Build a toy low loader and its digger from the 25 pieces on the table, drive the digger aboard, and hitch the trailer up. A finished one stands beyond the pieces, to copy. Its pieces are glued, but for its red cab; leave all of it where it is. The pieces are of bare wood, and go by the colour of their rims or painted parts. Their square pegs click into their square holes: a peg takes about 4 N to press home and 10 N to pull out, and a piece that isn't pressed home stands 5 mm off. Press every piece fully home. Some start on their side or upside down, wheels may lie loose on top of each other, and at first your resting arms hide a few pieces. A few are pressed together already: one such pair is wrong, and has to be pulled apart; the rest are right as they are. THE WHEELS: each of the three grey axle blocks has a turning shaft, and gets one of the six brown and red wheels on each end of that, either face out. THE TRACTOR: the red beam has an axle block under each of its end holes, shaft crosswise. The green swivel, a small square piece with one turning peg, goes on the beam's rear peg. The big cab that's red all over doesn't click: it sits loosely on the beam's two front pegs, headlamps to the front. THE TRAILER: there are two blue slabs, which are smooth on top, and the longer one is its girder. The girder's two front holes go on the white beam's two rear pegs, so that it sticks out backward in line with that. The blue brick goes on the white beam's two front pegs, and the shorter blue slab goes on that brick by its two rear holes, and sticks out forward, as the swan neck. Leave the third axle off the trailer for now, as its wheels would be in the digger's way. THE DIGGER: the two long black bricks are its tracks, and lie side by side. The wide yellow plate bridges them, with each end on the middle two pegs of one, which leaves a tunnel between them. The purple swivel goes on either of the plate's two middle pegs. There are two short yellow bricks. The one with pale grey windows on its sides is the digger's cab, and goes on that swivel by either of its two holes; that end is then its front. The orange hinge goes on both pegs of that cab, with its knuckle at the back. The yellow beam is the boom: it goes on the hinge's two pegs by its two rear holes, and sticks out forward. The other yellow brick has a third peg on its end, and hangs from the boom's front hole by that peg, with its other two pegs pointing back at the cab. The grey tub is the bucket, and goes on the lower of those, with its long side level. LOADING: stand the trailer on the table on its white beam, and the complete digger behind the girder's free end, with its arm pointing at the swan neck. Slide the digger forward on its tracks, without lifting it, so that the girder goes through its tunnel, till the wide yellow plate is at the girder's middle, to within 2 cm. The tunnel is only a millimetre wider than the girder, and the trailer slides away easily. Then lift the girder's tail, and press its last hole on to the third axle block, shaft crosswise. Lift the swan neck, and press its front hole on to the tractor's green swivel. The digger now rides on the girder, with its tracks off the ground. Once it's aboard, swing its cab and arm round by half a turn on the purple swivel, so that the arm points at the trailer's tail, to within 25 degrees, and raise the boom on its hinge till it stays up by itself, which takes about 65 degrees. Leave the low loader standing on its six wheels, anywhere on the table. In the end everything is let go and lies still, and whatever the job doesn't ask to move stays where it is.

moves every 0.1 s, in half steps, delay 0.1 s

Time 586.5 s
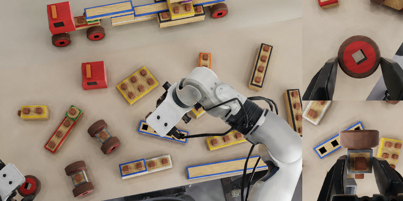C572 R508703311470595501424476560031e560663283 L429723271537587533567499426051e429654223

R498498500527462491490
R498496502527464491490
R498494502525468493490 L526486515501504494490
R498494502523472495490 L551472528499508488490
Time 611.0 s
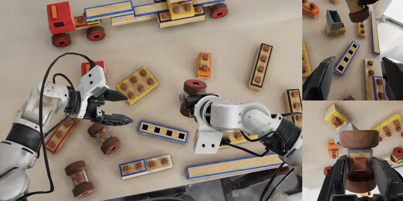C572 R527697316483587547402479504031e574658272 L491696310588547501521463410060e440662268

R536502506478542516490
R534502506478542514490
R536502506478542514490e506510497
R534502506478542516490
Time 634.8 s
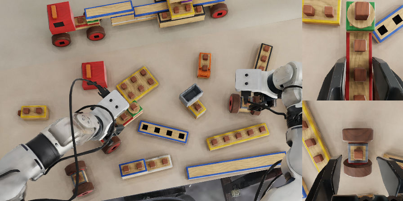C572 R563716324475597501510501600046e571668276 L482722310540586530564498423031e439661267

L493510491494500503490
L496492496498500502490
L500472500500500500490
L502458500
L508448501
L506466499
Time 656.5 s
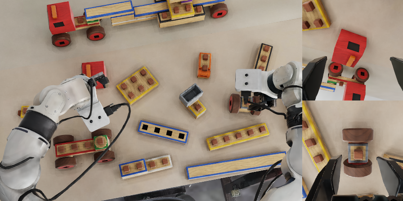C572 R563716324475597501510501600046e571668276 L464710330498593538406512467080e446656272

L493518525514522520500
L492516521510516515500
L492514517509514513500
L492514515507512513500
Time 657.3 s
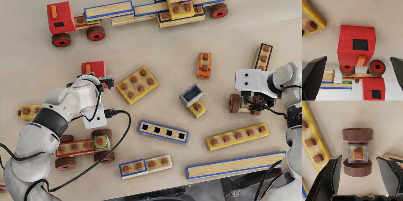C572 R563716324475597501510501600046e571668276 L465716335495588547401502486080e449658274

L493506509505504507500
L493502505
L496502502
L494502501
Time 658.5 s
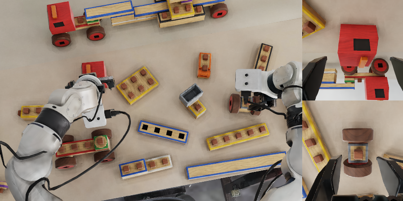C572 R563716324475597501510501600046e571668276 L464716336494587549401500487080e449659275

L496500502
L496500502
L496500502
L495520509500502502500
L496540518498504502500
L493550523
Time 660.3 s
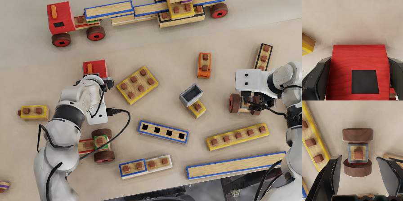C572 R563716324475597501510501600046e571668276 L465730342496588548400501490064e458669279

L492486499
L492460501
L494434503
L496448504
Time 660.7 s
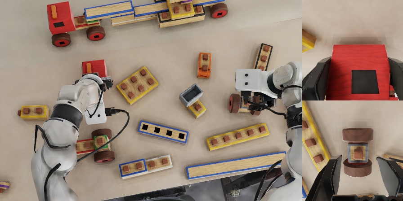C572 R563716324475597501510501600046e571668276 L464725342496588547400500491064e457667279

L500476500
L500494500
L500492504
L500492504
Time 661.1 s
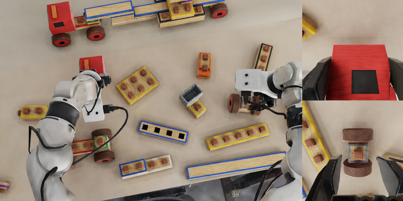C572 R563716324475597501510501600046e571668276 L464723341496588546400500491064e456663279

L497492506
L497490506
L497490506
L497492506
L497490506
L497490506
L495490506
L497490506
L492454485
L486418466502498502490
L487408438498500500490
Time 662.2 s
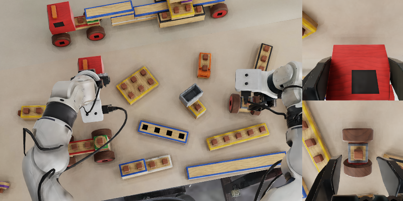C572 R563716324475597501510501600046e571668276 L460716339493588547401499488064e452660276

L497424421
L496452411492502499490
L500470415494502497490
L498480427494502497490
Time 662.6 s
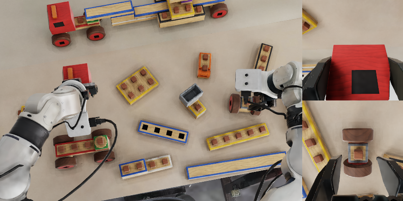C572 R563716324475597501510501600046e571668276 L458706324494589544401499488064e441651265

L496488427
L494494425496502500490
L494498427
L494504427496502500490
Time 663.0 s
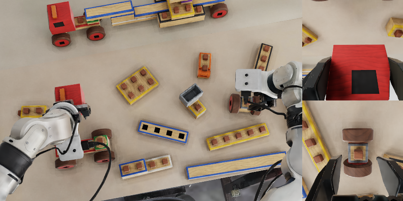C572 R563716324475597501510501600046e571668276 L455704311494590543401500487064e434650255

L490510424494502499490
L492512431494502499490
L497510453
L498514462
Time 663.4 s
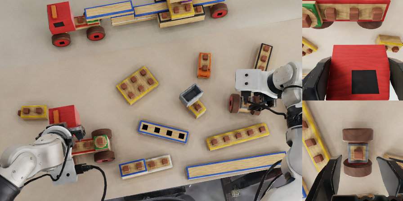C572 R563716324475597501510501600046e571668276 L453705300495591541401501487064e430651245

L496518465496502502490
L494520467
L495518473
L495514477
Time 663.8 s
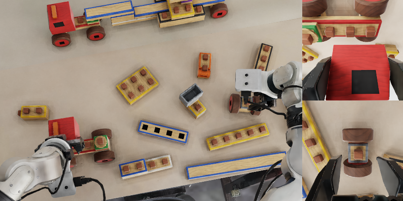C572 R563716324475597501510501600046e571668276 L452707295495592540401500487064e429652241

L496514479
L498514482
L498514482
L498512482496500500490
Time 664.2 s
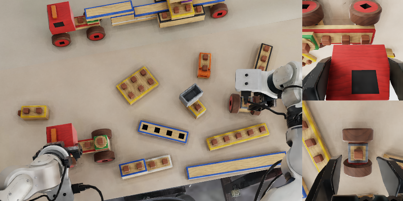C572 R563716324475597501510501600046e571668276 L451708292494592540401500487064e428653238

L498512484
L499510490
L501510492
L501508494
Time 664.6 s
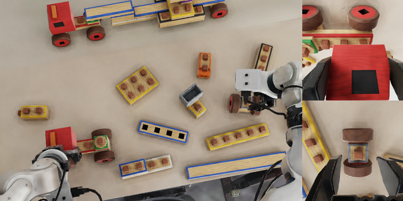C572 R563716324475597501510501600046e571668276 L450709290494592539401500486064e428653236

L501506494
L500506496
L500506496
L500506496
L500506496
L500506496
L500504496
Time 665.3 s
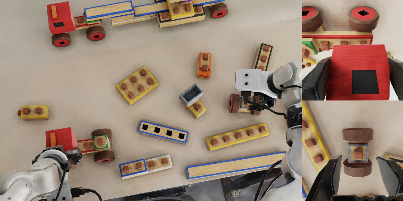C572 R563716324475597501510501600046e571668276 L450710290495592539401500486064e428653236

hold
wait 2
L502506496500502498490
L505510494500504498490
L505510494
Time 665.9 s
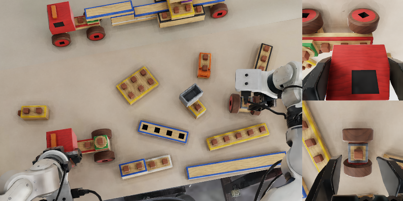C572 R563716324475597501510501600046e571668276 L451711289496592538401500488064e428653236

L502506498
hold
hold
hold
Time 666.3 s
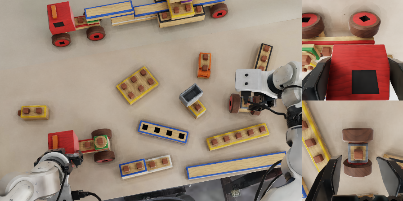C572 R563716324475597501510501600046e571668276 L451711289496592538401500489064e428654236

hold
L500502500502500498490
L500502502504498496490
hold
hold
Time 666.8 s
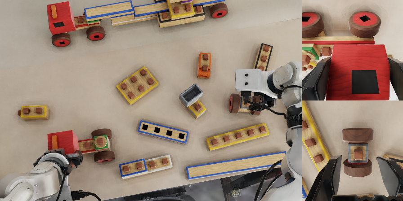C572 R563716324475597501510501600046e571668276 L451712289497592540401502488064e428654235

L502502500
L502504500
L500506500
L500506500
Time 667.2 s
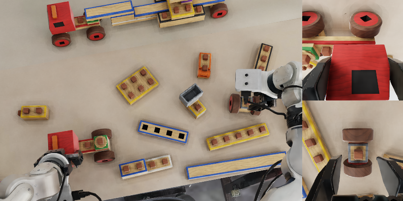C572 R563716324475597501510501600046e571668276 L451712289497591540401502487064e428654235

L500506500
L502506500
L502504500
hold
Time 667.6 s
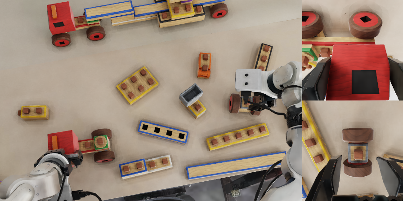C572 R563716324475597501510501600046e571668276 L451713290496591541401502487064e428654235

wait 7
L500504498
L500508498
L502510498
L502512496496502500490
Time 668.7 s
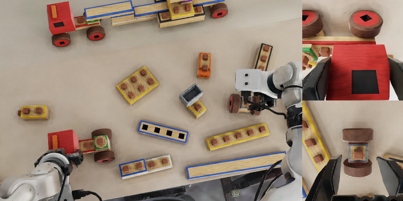C572 R563716324475597501510501600046e571668276 L451713290496591542401502487064e428654236

L501512494
L501512492
L501510490
L499508490
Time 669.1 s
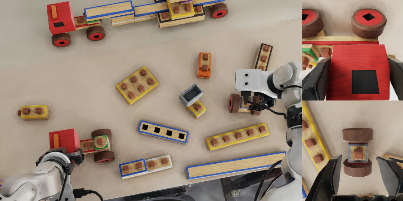C572 R563716324475597501510501600046e571668276 L451715289497592540401502488064e428654236

hold
hold
hold
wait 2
L500500502500500500517
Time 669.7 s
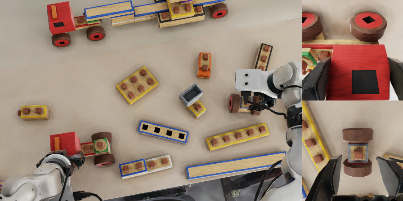C572 R563716324475597501510501600046e571668276 L451715289497592540401502488064e428654236

L500500500500500500517
L498492498500500500514
L500482498
L501458494
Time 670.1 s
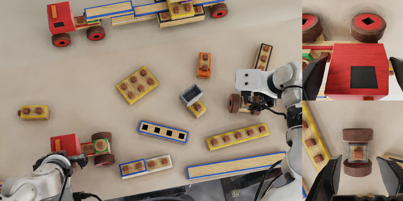C572 R563716324475597501510501600046e571668276 L452715288498592539401502489079e428654235

L501440490
L502430484
L502430482
L501454490
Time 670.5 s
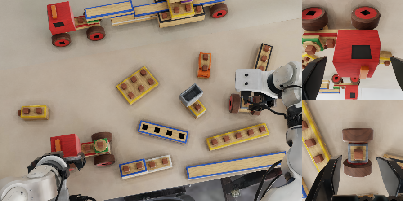C572 R563716324475597501510501600046e571668276 L452703286497592540401502489079e428654232

L500480496
L498494500
L500496502
L498496504
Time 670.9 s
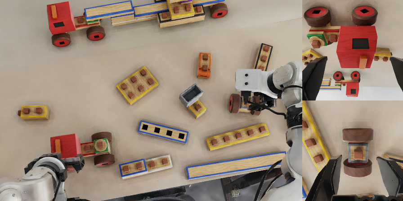C572 R563716324475597501510501600046e571668276 L452701285498592539401502490079e428654231

L500496504
L500496504
L500496504
L500496504
L500496504
L500496504
L498498504
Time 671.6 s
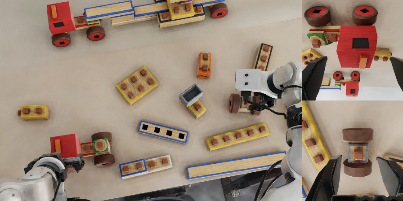C572 R563716324475597501510501600046e571668276 L452701285498592539401503489079e428654231

hold
hold
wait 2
R508474497506512505509
R517448492509522509509
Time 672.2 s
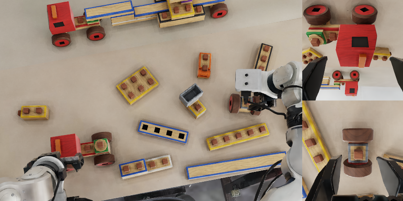C572 R563715324475597502511501599050e573667274 L452701286498592539401503489079e428654231

R520448486514530516505
R514466485516532518500
R514480485516534520500
R514486487516534520500
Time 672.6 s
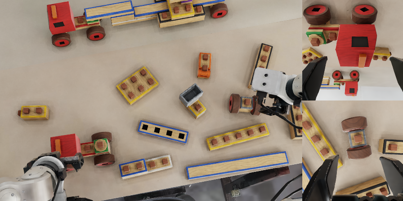C572 R569708321469594517532494595055e580662265 L452701286498592539401503489079e428654231

R517488488518536520500
R519488488518536518500
R517490488520536518500
R519492488520536518500
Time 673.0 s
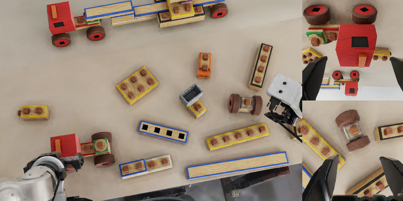C572 R574707317466588533554489584055e584659256 L452701286498592539401503489079e428654231

R519492488520534520500
R519494488518534520500
R525496489518536518500
R528496487518538518500
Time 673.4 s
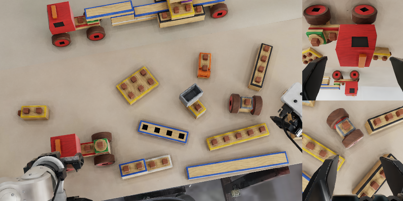C572 R579706315467580550572487569055e585654249 L452701286498592539401503489079e428654231

R530500485518538518500
R530502485518538518500
R534506484518538518500
R536508482518540516500
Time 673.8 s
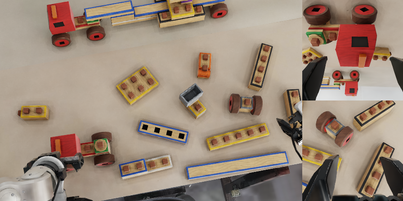C572 R584707312472571565586489550055e584651245 L452701286498592539401503489079e428654231

R540514480518540516500
R540518480516540516500
R543526479516542516500
R539532478515538514500
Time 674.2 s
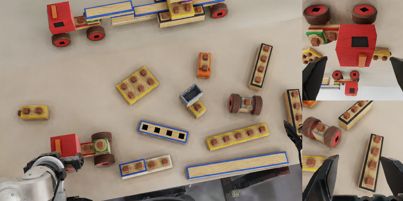C572 R589709309481561577596494528055e584651244 L452701286498592539401503489079e428654231

R530524481509528509500
R526522485507520505500
R522524486504516502500
R522528486502516502500
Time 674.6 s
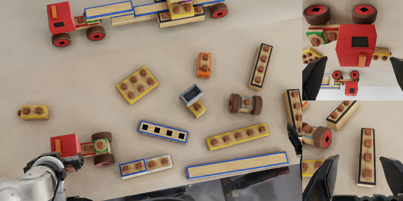C572 R592714307488555583599499515055e585654245 L452701286498592539401503489079e428654231

R526522487502514500500
R522520486502512500500
R522520484502512500500
R522520484500512500500
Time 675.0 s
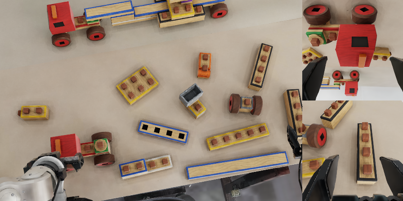C572 R593716307492552585600501509055e586658247 L452701286498592539401503489079e428654231

R520520486500510500500
R517512488498508498500
R515510488498506498500
R514508487496504498500
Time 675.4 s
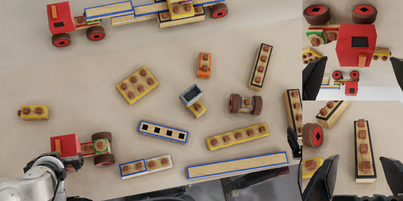C572 R594718306494551586600503505055e586659248 L452701286498592539401503489079e428654231

R514506487
R512508487494502495500
R512508487494502495500
R512508487494502495500
R512508487
R512506487
R510506487
R510508487
R510508487
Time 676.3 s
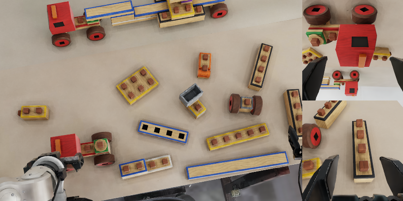C572 R595718306495551586600503504055e586660248 L452701286498592539401503489079e428654231

R510508487
R509506489
R513516493496500498500
R515524496
R518526498498502496500
R517518494
